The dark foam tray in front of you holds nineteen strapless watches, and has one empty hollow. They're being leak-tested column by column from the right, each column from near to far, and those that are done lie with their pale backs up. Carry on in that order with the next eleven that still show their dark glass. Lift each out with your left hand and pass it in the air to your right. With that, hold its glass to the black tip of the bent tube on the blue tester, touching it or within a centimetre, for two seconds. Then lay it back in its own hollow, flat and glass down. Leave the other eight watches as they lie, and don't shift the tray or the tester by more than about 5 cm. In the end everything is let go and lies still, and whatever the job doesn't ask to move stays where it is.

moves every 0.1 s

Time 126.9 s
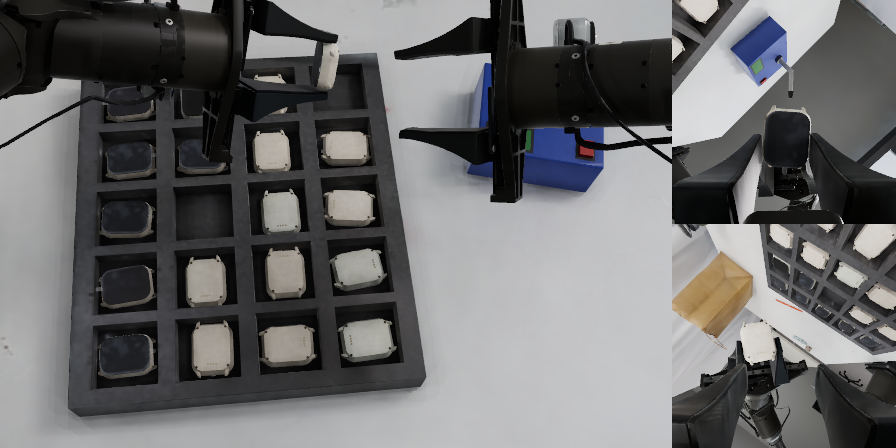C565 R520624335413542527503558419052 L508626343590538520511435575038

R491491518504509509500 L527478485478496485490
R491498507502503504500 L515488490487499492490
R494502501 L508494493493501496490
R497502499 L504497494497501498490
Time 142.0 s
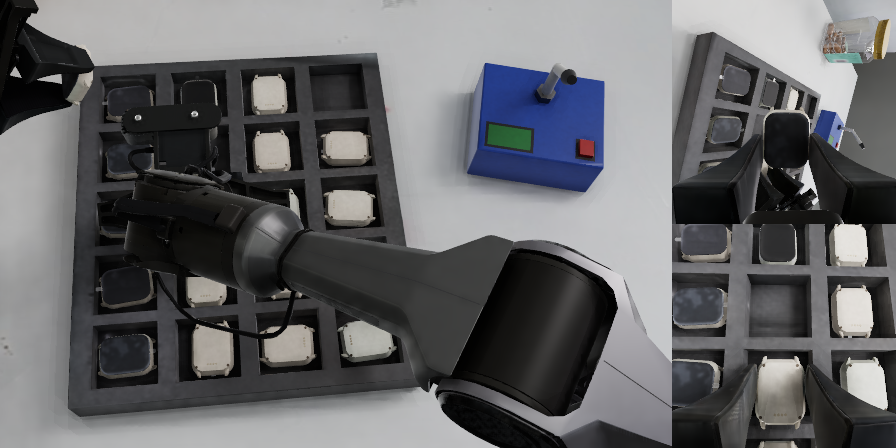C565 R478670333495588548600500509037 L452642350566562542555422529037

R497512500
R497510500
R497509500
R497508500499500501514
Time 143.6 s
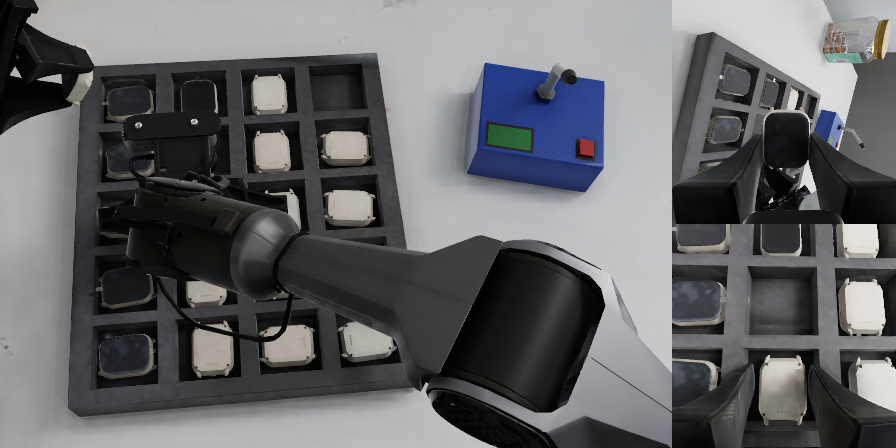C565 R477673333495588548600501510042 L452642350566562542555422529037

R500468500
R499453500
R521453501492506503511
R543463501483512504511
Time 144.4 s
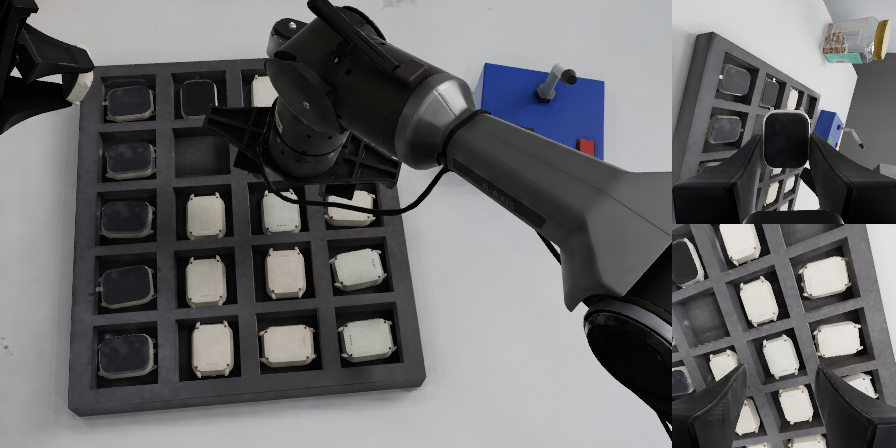C565 R502657332484598512595519473052 L452642350566562542554422530037

R542469473468524534500 L541486503490496487490
R531461476472525539500 L561478504486495480490
R522451486479526543500 L577472501481494475490
R517444494485527545500 L585470497477495473490
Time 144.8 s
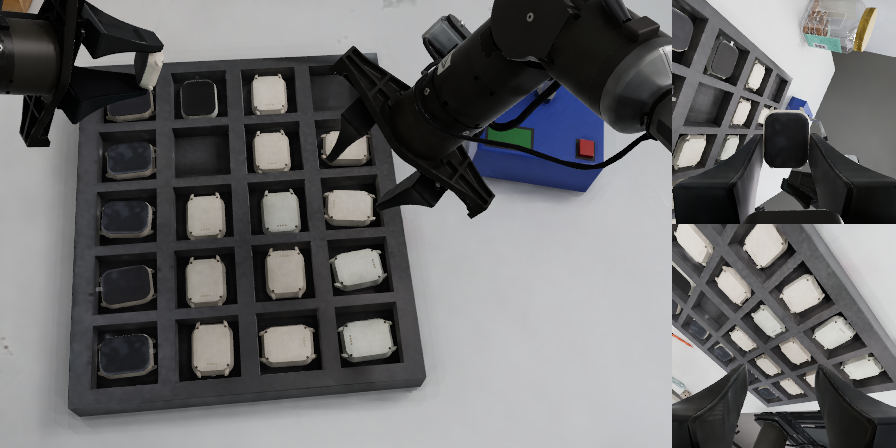C565 R514646327445584497565540436052 L472636350576553537535418545037

R517438505492528545500 L587470490473496473490
R519434513498529545500 L586470485471497474490
R516440521503529541500 L580471479471499476490
R512446527506528537500 L575472476471500478490
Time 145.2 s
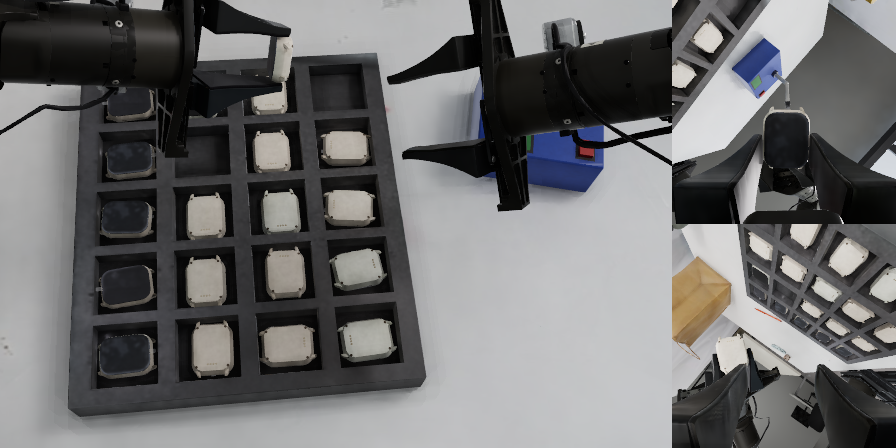C565 R520628332416550520514556418052 L500626344589539525511429570037

R498467522505518523500 L556479481477500484490
R487484516504508512500 L540485485482500489490
R487493506503502505500 L522492493490500494490
R490496501502499502500 L511497500495499498490
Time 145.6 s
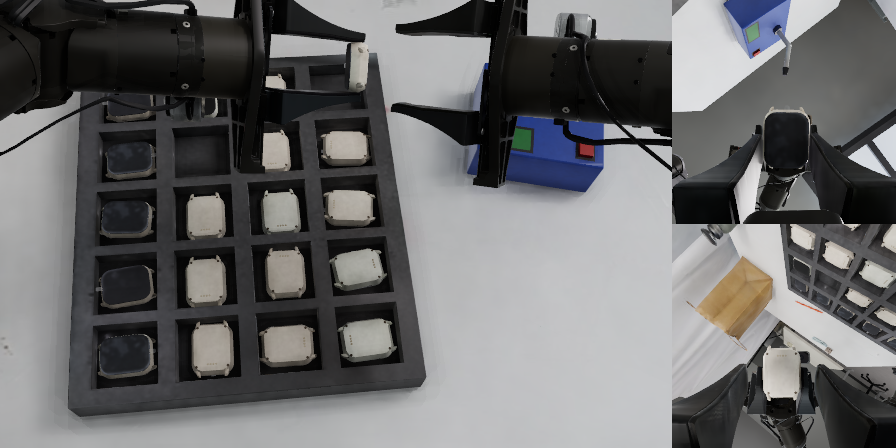C565 R519623338413538533495559420052 L512621339593531519503442581037

R494497499 L505500503
R496497498 L504501503
R496497498 L504501503
R496497498 L504501503
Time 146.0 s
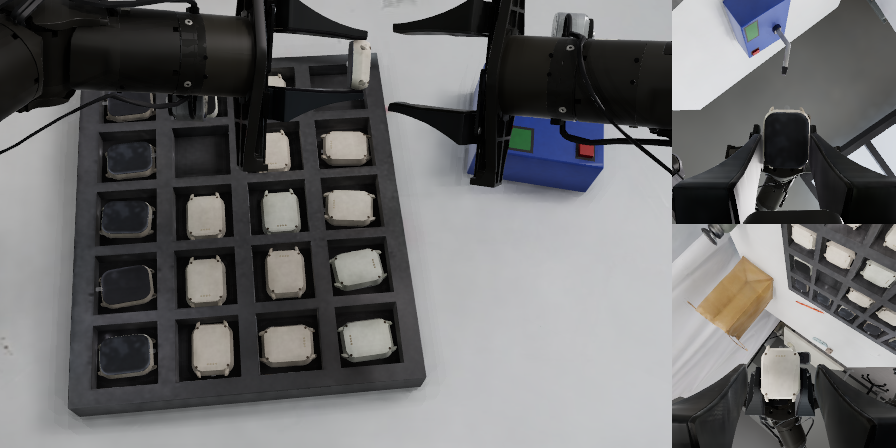C565 R518623338414537534495560420052 L512621339593531519503442582037

R497497498 L503501502
R497497499 L502501501
R497498498
R498498499
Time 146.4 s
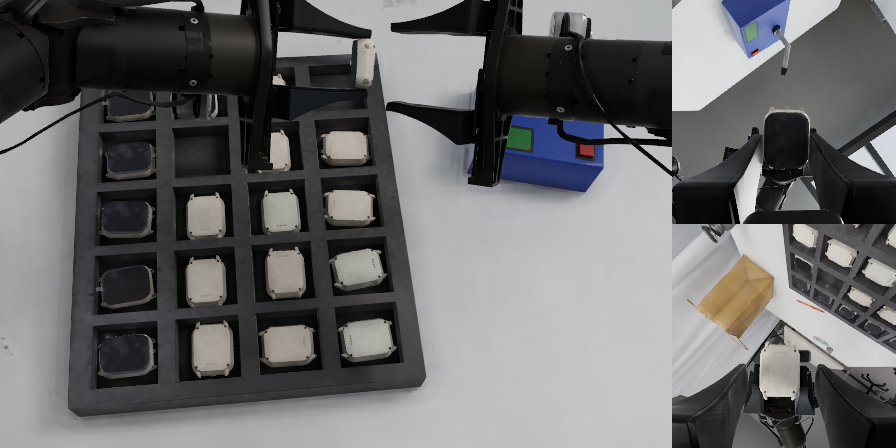C565 R518623338413537533495560420052 L513622340593532519503443582037

R499498499
hold
hold
hold
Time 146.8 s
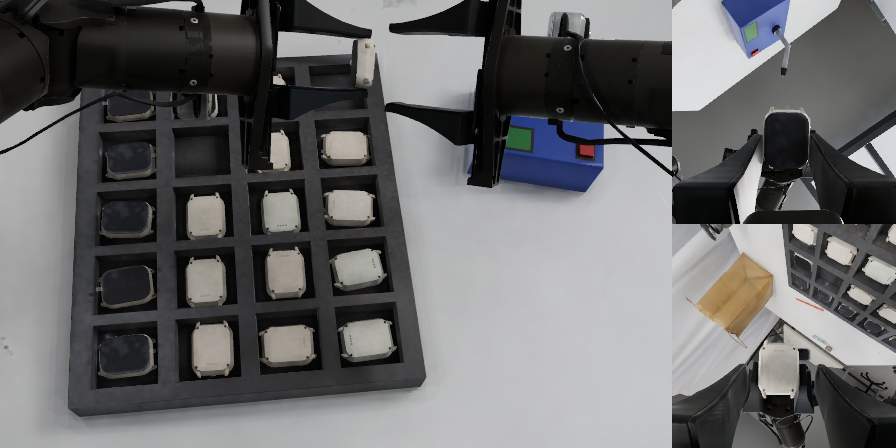C565 R517623338413537533495560420052 L513622340593532519503443582037

hold
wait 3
R492504504
R484508509499499501500
R484509510
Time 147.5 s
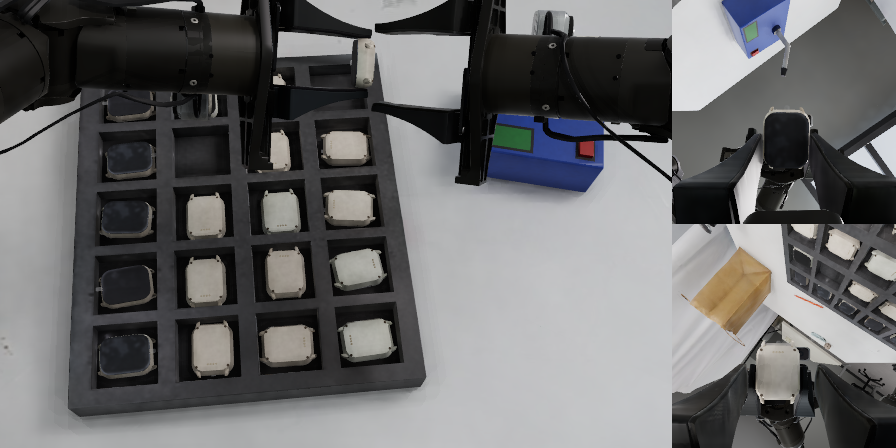C565 R514623339412536530496559420052 L513622340593532519503443582037

R488508510
R494505507
R498503506
R501502505
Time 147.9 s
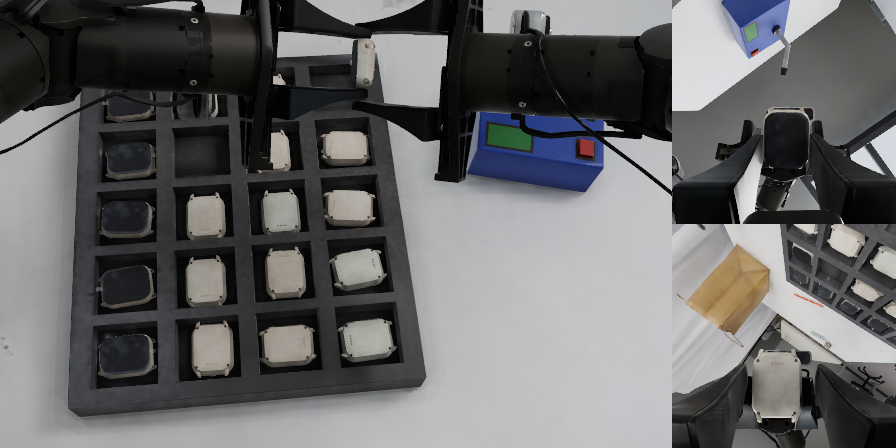C565 R511625340411535530496559419052 L513622340593532519503443582037

R502501504
R502502504
R502502504
R502501503501501499495
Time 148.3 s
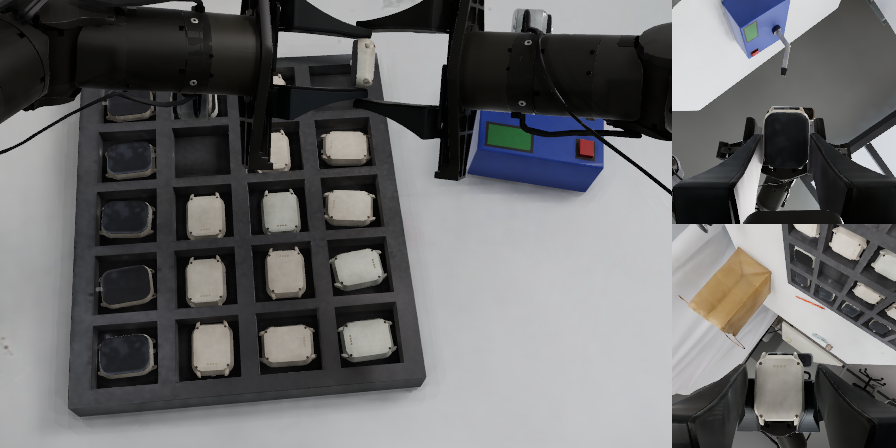C565 R511625340412536531496559420051 L513622340593532519503443582037

R501501502500501499495
hold
hold
hold
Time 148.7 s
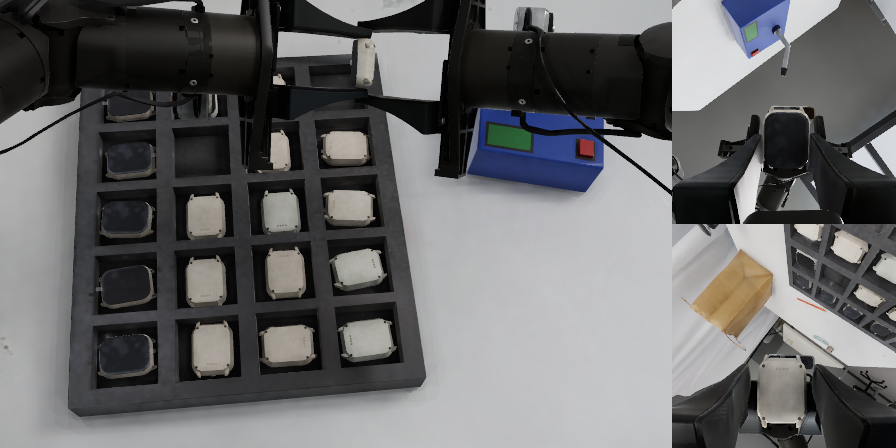C565 R512625341412536532496560420048 L513622340593532519503443582037

hold
R500500499500500500480
R500500499500499500480
R500500500500499500490
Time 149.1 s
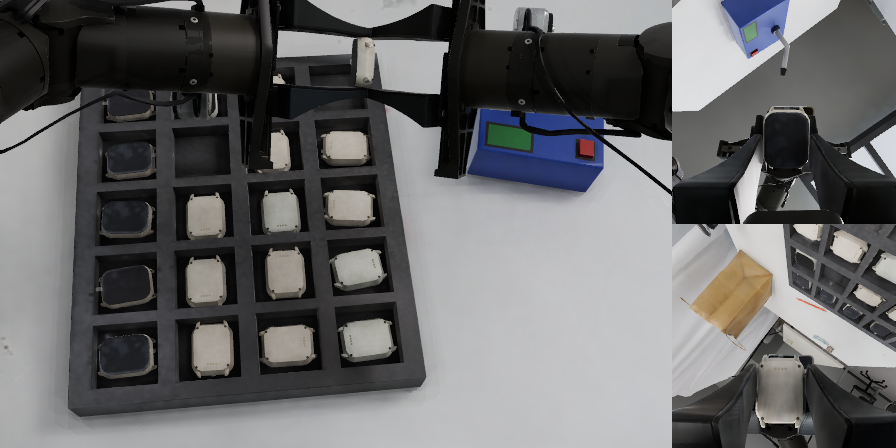C565 R512625341412536532496559420037 L513621340593531519502442582037

R500500499500500500492
R499500499500499500492
R499500499500499500492
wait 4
L500500499500501499514
L500500499500501499513
R507497497 L493498498500501500508
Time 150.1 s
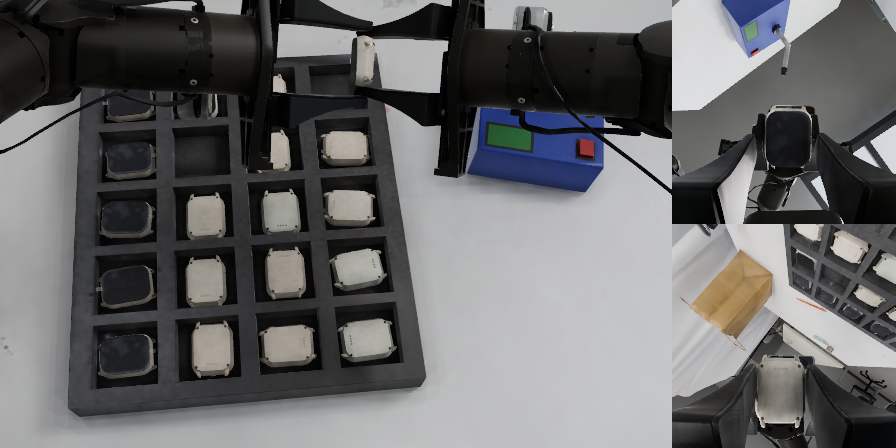C565 R512625341412536531496559420037 L513621340593531519503443582049

R513494494 L486496498
R526502489505499492490 L477501494502503505500
R536510485510498484490 L469507490504506510500
R542527484518496472490 L470528489508513522500
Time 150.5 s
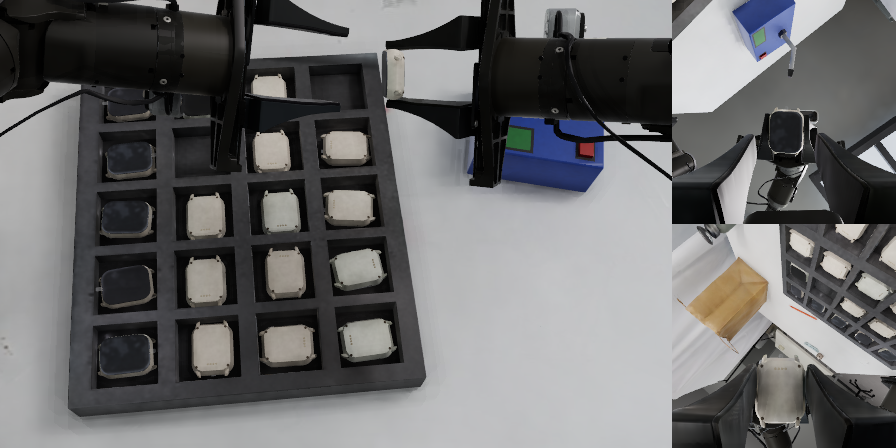C565 R519627338415543531504564423037 L507623338592537515511441580049

R543540485524493463490 L474546489511518531500
R545545491529491458490 L473556496514521538492
R548543497531490455490 L469561504516521541492
R549536501531488455490 L465559514517520542500
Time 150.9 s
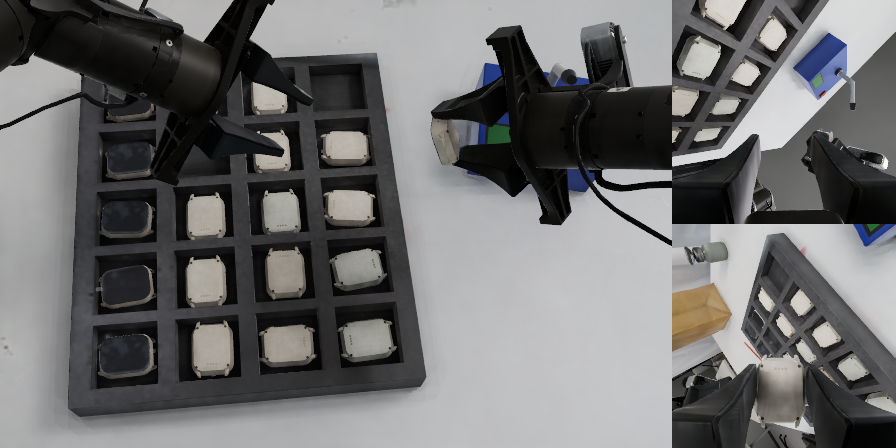C565 R533641334435566538544573447037 L498640336571570503553443563042

R548529504532486455490 L462555522519520542500
R545521506532484455490 L459546533521519541500
R544514508532482455490 L457539541523518540500
R542504512532482456490 L459530550524517539500
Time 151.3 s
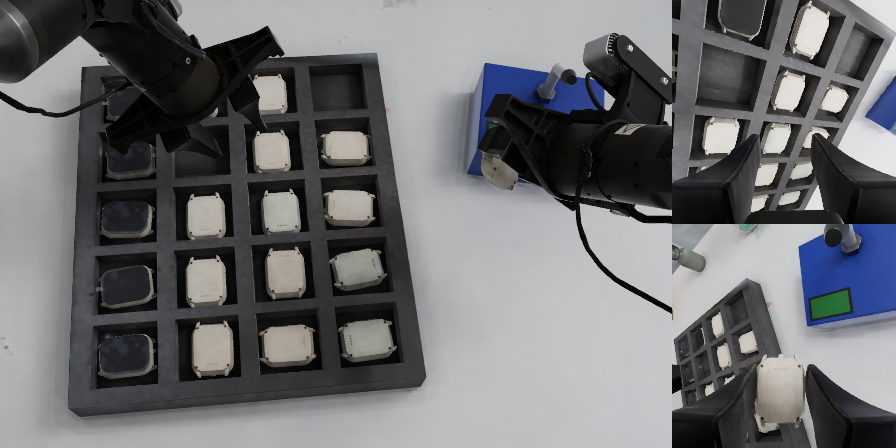C565 R548649336461577551583554482037 L485656345534594507587466536042

R540497515533483456490 L461524557526517539500
R538483519537494463490 L469520557526516534500
R538471523541504470490 L476519554525515530500
R529465522541500470490 L486519538517510518500
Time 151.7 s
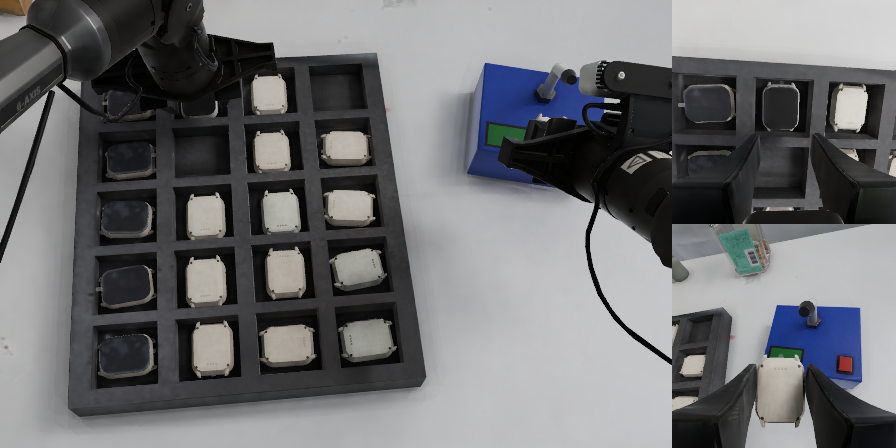C565 R559646341485564576598518505037 L475665360500596527599497513042

R522463518538493466490 L494518522510505508500
R509466515533487464490 L499510511505501502500
R499470514530483463490 L501505506503500500500
R496483516522486473490 L500502504
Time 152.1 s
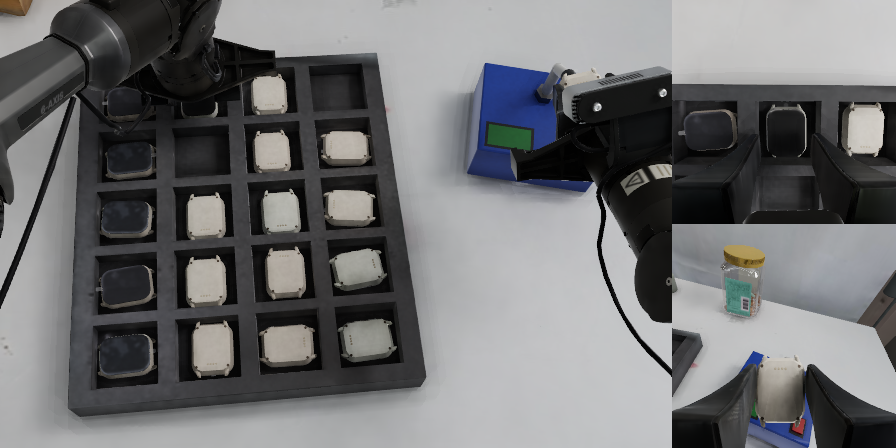C565 R562637347491539592596478519037 L474668363496595531599500511042

R497497517514491483490 L500501503
R499505515508495492490 L500501503
R502506513505499497490 L500501503
R503500508505500500490 L500500502
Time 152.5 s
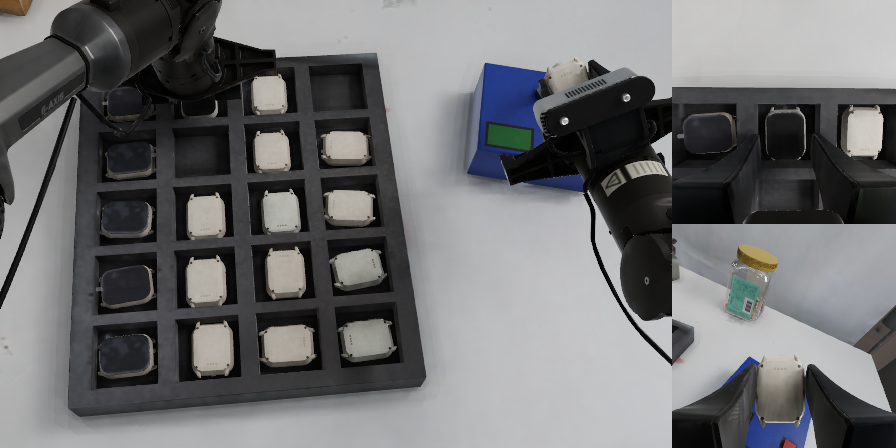C565 R561641351489536593591466524037 L474668364497594533599500510042

R503495505505501500490
R503491504505501501490
R503492503504501501490
R503492503504501501490
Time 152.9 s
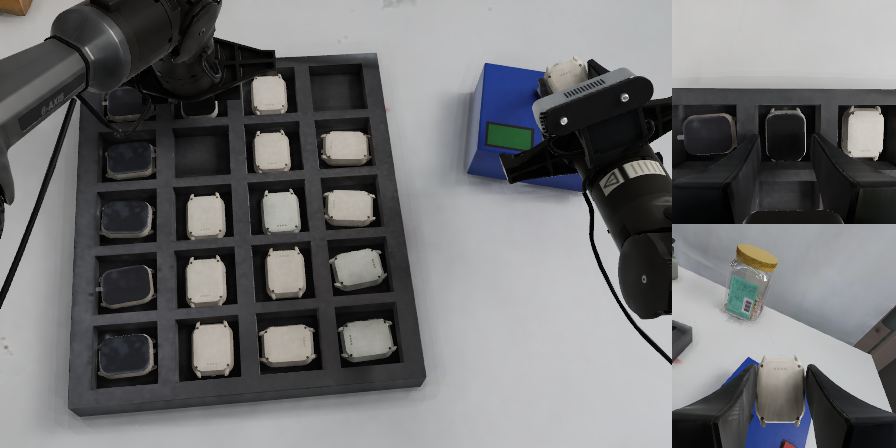C565 R561641352489535593591466524037 L474668364497594533599500510042

R502492503504501501490
R502493502504500500490
R501496501
R500498500
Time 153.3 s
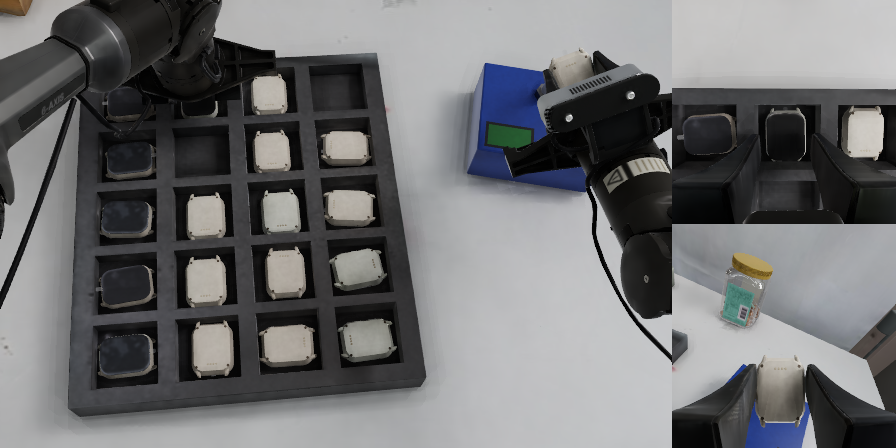C565 R562639353489531594591465522037 L474668364497594533599500510042

hold
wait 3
L500502500
L500503499
L500505499
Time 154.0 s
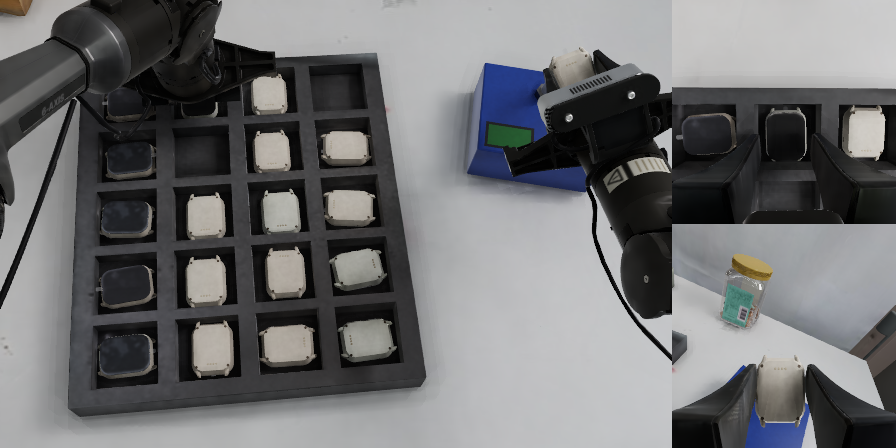C565 R562638353489531594591465522037 L474669364497594533599500510042

L500505500
L500505500
L500506500
L499507500
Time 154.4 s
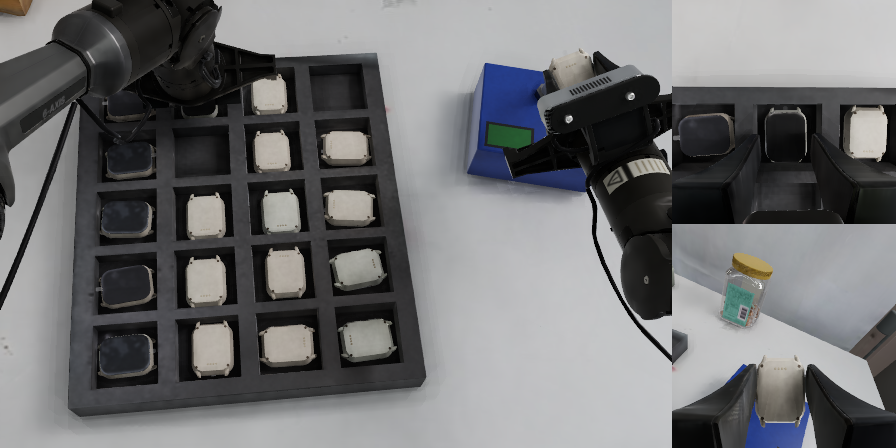C565 R562639353489531594591465522037 L474670364497594533599500510042

L499508500
L499508500
L499508500
L499508500
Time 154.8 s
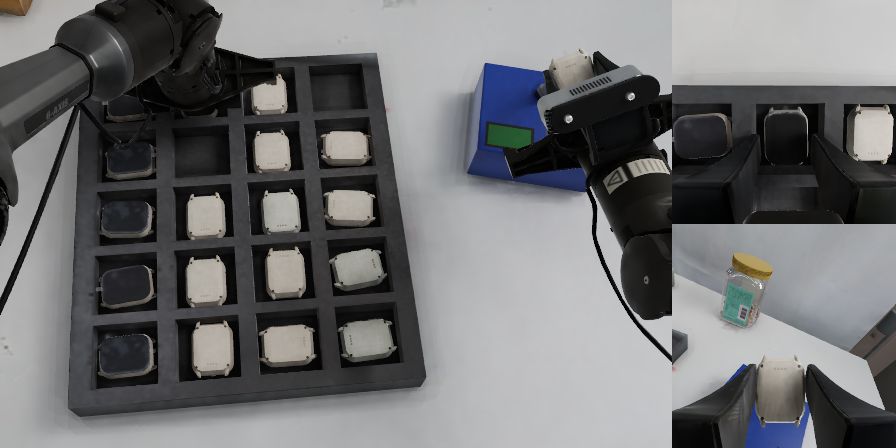C565 R562639353489531594591465522037 L474672364497594533599500510042

L500508501
L500506501
L500504500
L500502500
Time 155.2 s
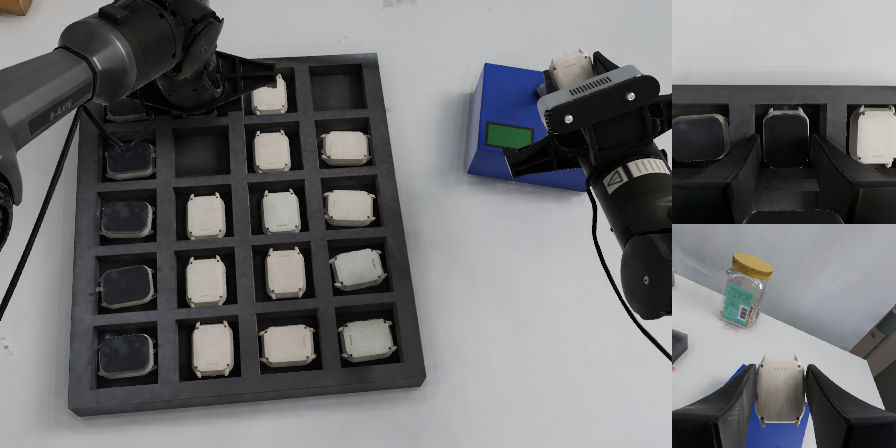C565 R562639353489531594591465522037 L474673364497594533599500510042

hold
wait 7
L499500500501500500487
L499500500501500500487
L500500500500500500492
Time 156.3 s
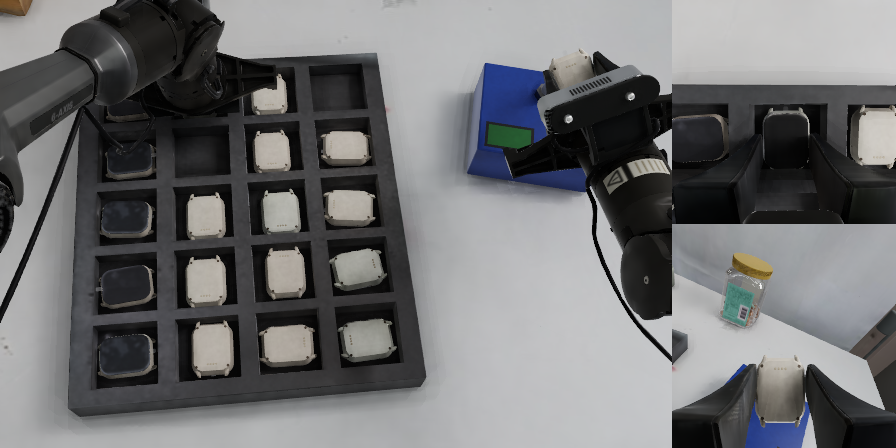C565 R562639353489531594591465522037 L474673364497594534599500510037

L500500500500500500492
L499500500500500500492
R499494494 L500492500
R498487488 L500485500
R474481491494495507490 L500471500
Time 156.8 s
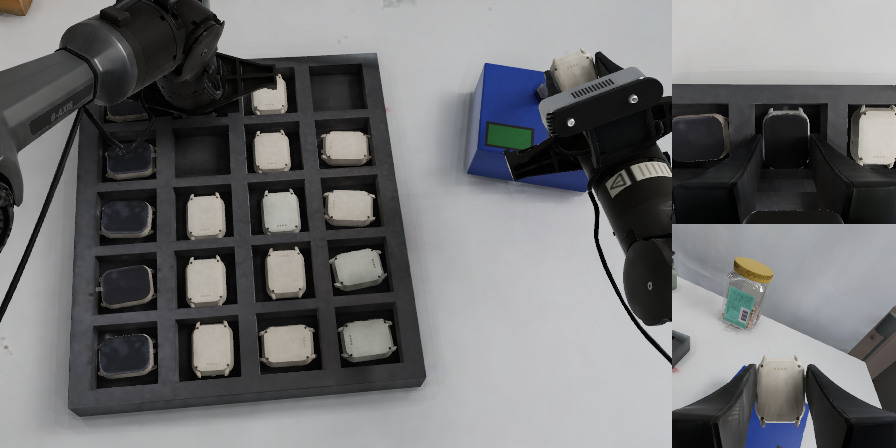C565 R560636351488531594591465523037 L474673364496594533599501510037

R450478496488490514490 L500457501
R425483507481486517490 L491453497498494494490
R412487514477484517490 L480457492494488488490
R409495513475483508490 L465469484490477479490
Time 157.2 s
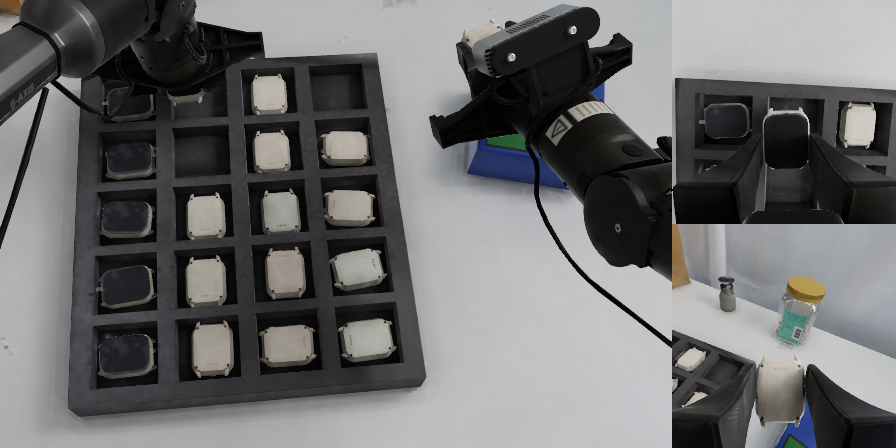C565 R536630354467543584590487542037 L470661362500596529598494518037

R411505510475482500490 L455477479487470472490
R417512503476484495490 L454481475487465467490
R422515498476487495490 L458482475488464465490
R429519494474496497490 L464477479492463464490
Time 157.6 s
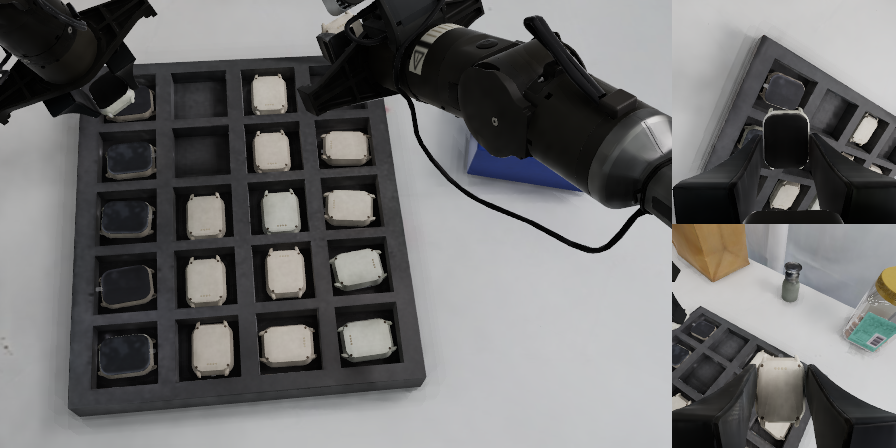C565 R506634356455564563581498559037 L454656354524595520575469558037

R435522492473503497490 L468473484495462463490
R443527492474512495490 L471469490499464466490
R450530492477518493490 L473468495501466469490
R459534493482526492490 L480472499503475477490
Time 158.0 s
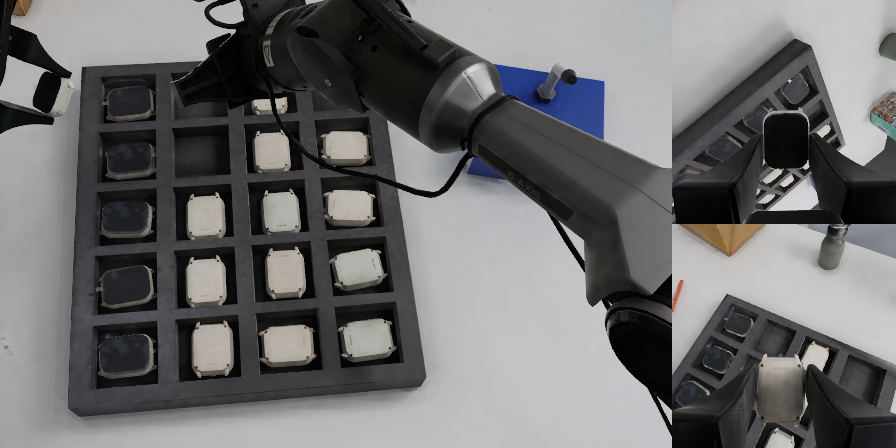C565 R485643353465581548587509549037 L443648350545583532531452582037

R465536493486531491490 L486477500504482483490
R477541495492533492490 L493484502504491491490
R486545496497533492490 L498489502503496495490
R496537498499523494490 L500492502502499498490
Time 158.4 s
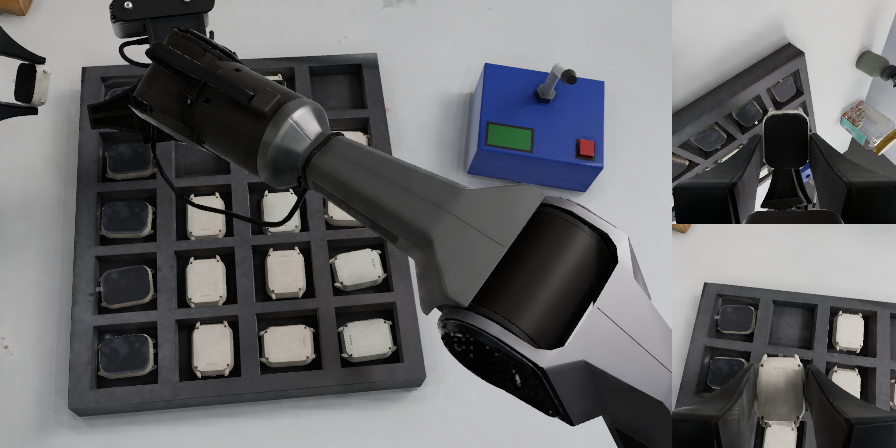C565 R474658350487587547598505518037 L441645349549578538516449584037

R504527501501513496490 L500493502
R507511503501506498490 L500493501
R506501504501503499490 L500493501
R504498503 L500494501
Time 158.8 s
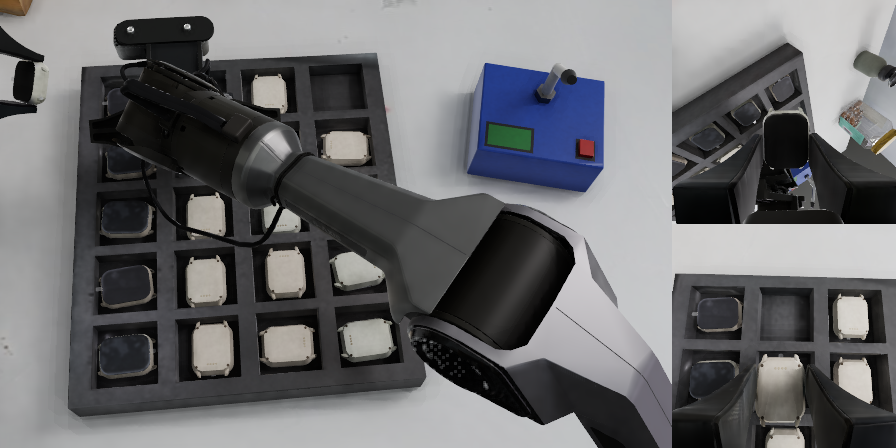C565 R475664350492587548599503511037 L441644350549578539515448584037

R504498503 L500496501
R504498503 L500498501
R504498503 L500498501
R504498503
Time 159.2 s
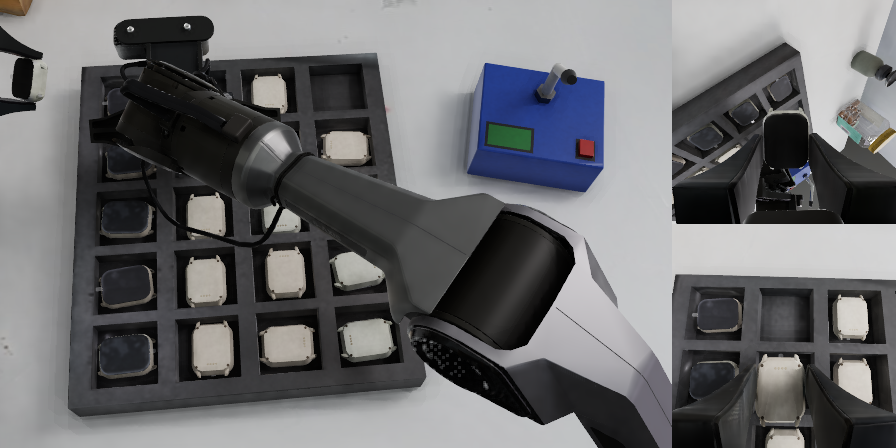C565 R475664350492587548599503511037 L441644350549577540515447584037

R504498502
R503498502
R502499501
R502499500
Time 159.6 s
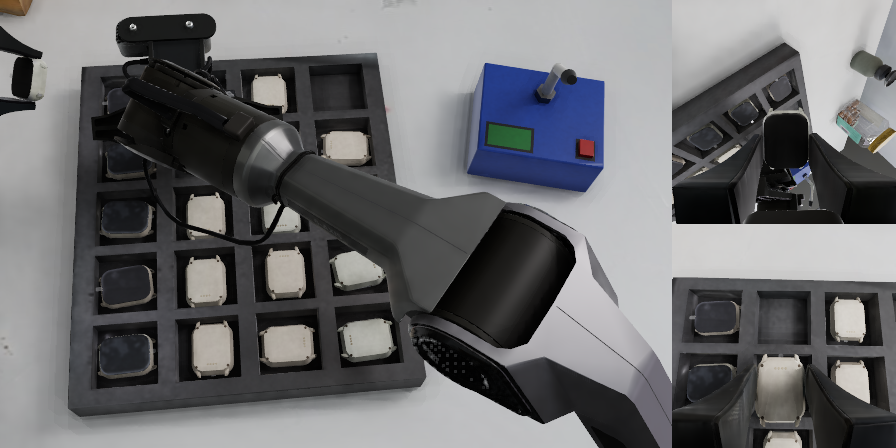C565 R476664350493587549599502511037 L441643350549577540515447584037

hold
hold
hold
hold
R498505499501501500490
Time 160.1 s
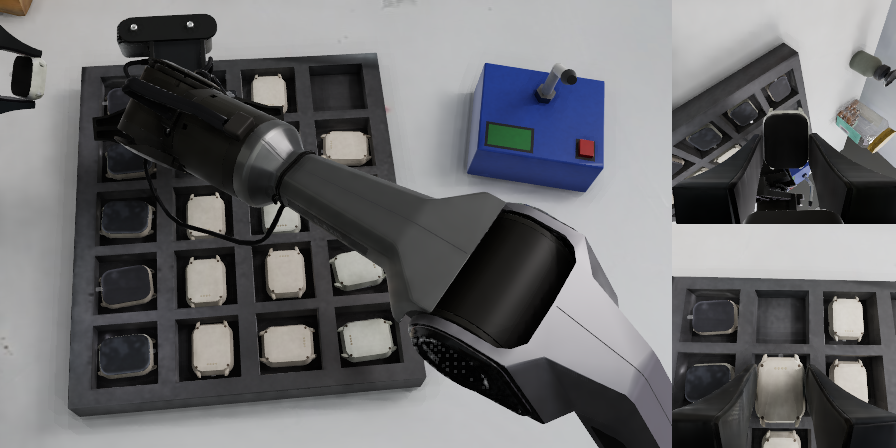C565 R476664350493587549599502510037 L441643350549577540515447583037

R497512499
R496516498
R495521497
R495522497
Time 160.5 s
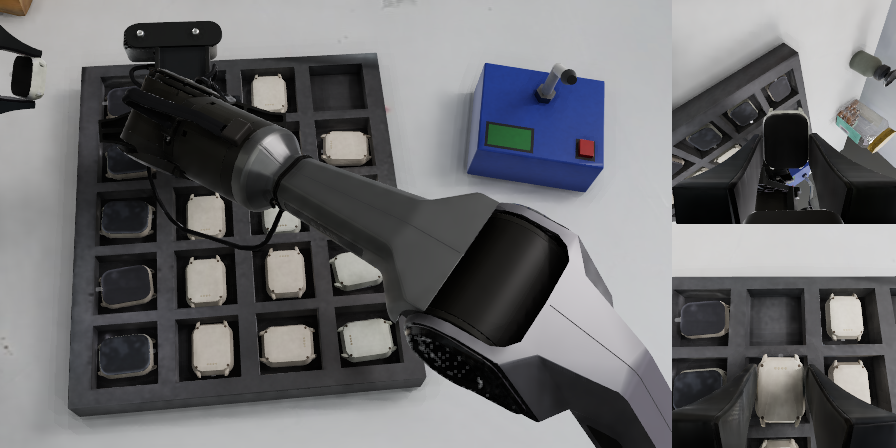C565 R477667351495587550600501507037 L441643350549577540515447583037

R494519497
R494516497
R494514497
R494512497
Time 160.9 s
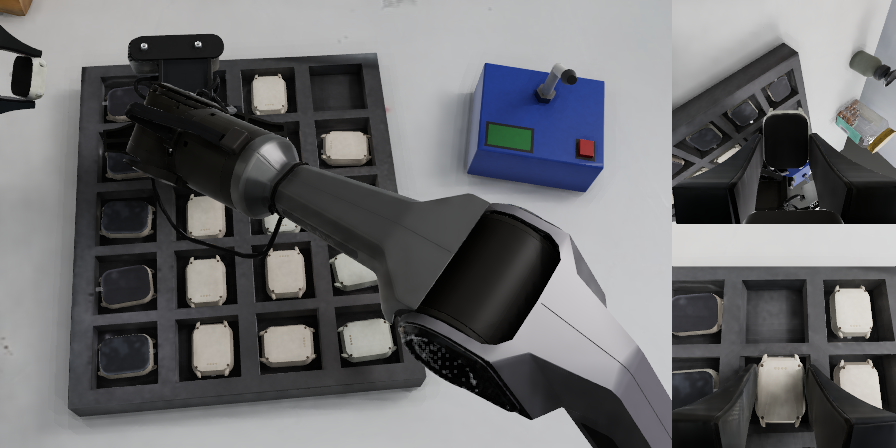C565 R477671351495587550600501507037 L441643350549577540515447583037

R494510497
R494509497
R494507497
R495506496500498501514
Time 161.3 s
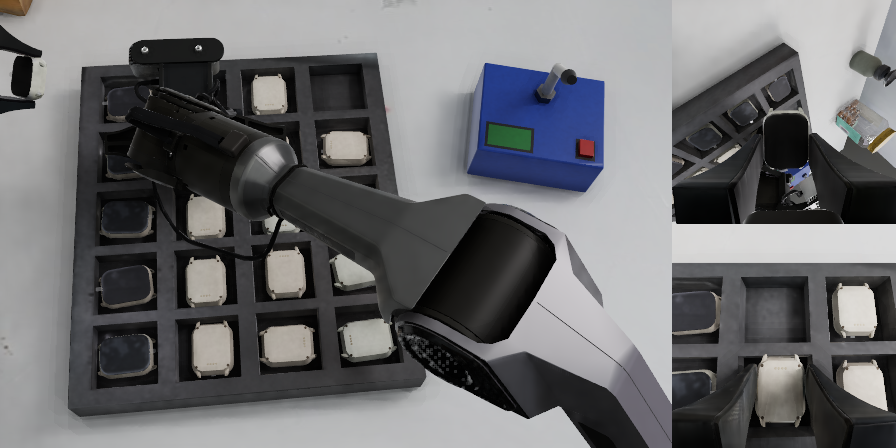C565 R477672351495587550600502507039 L441643350549577540515447583037

R495505496500498501505
R495505496
R497505497
R497503498
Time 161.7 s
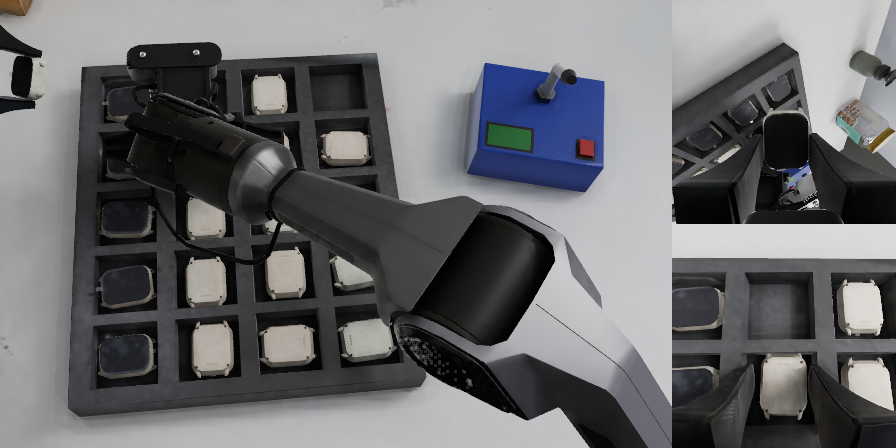C565 R476673351494587550600502508042 L441643350549577540515447583037

R497502498
R498502499
R499502499
hold
